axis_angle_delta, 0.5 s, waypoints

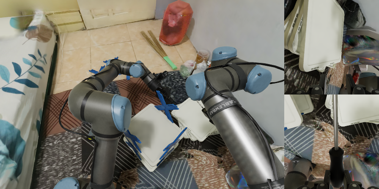R 379 -286 331, -30 -22 -93, 58 -81 0, 23. L 567 -102 151, -45 -78 -42, -21 -37 91, 35. Camera 28 -15 943, 57 10 -81, 17 -99 0

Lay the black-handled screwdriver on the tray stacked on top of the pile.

right position: 9.5 -1.9 -17.7; rotation: 0.01 0.01 -1.00 22.3; gripper: 0.0
left position: 0.0 0.0 0.0; rotation: 0.14 -0.65 0.74 0.1; gripper: 3.5
